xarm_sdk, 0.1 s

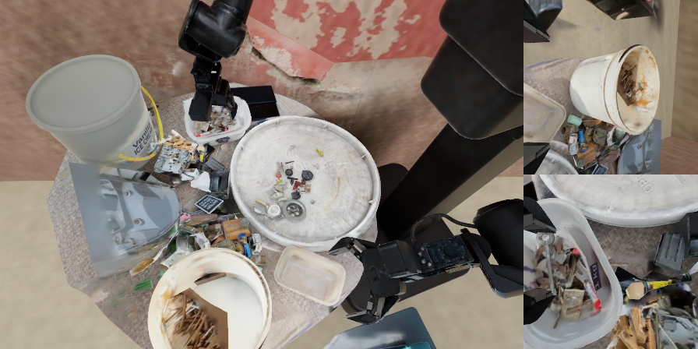R 417 -358 84, -8 -4 -100, 87 -49 -5, 68. L 350 210 179, 79 -17 -59, -18 -98 4, 107. Camera 518 268 780, -18 -48 -86, -94 35 0
right.set_servo_cartesian([417.2, -358.2, 84.2, -177.0, 4.1, 61.0])
right.set_gripper_position(543)
left.set_servo_cartesian([350.1, 209.9, 179.3, 176.6, -54.0, -7.8])
left.set_gripper_position(850)

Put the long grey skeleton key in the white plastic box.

right.set_servo_cartesian([414.1, -362.5, 53.0, -176.5, 4.7, 61.8])
right.set_gripper_position(461)
